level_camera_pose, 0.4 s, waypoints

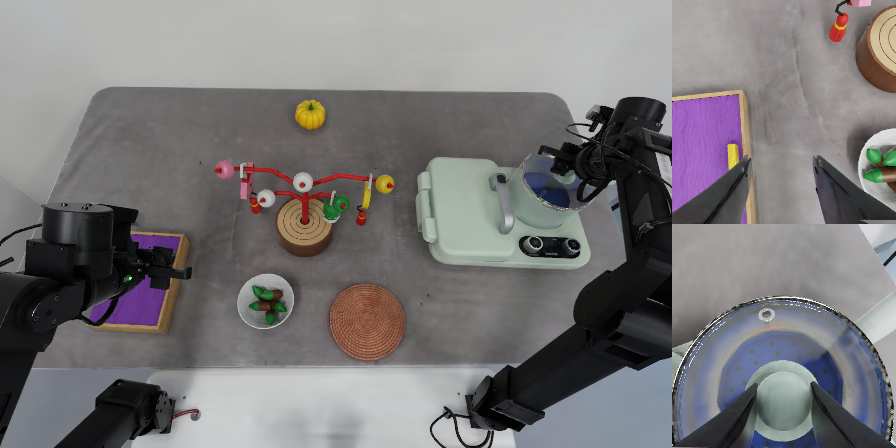R 505 586 445, 23 83 50, 91 0 -41, 30. L -262 546 222, 8 82 56, 99 0 -14, 34. Camera 770, 4 89 46, 100 -4 0
R626646361523583550591500459030 L434637306508582556599500486034

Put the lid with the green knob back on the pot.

R626647362523583551591500459051 L434637305508582556599500486034
